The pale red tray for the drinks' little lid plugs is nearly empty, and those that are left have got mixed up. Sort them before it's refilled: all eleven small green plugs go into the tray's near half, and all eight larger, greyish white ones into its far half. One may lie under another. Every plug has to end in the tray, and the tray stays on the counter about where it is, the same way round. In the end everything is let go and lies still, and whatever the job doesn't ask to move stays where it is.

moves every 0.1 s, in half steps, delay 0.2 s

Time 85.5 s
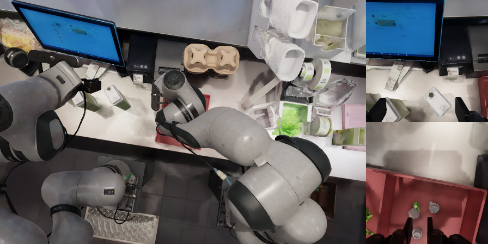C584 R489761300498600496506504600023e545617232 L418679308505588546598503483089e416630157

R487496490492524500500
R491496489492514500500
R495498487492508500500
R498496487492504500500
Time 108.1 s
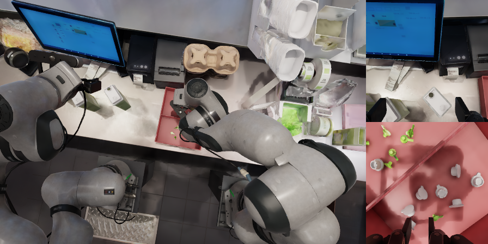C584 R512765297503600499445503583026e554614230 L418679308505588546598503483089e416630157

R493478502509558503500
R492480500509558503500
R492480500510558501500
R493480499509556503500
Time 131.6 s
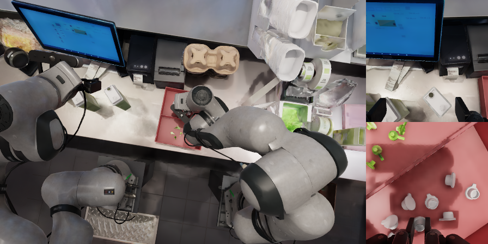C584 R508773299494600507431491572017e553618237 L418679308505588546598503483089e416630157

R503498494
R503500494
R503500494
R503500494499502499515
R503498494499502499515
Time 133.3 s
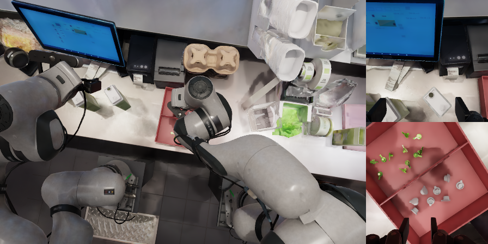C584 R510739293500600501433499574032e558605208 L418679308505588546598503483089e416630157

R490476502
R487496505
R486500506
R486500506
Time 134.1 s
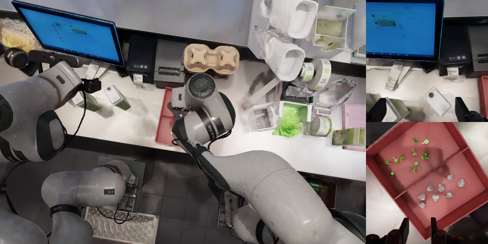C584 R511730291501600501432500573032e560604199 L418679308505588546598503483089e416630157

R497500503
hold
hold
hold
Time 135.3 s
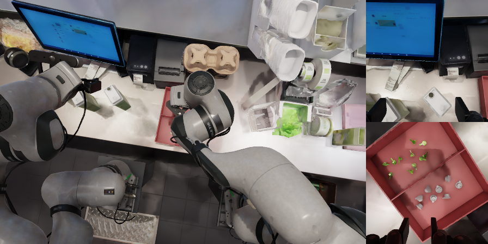C584 R510730291500600500432500573032e560604200 L418679308505588546598503483089e416630157

hold
hold
hold
hold
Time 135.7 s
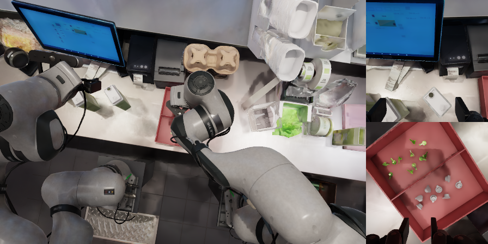C584 R510730291500600500432500573032e560604200 L418679308505588546598503483089e416630157

done
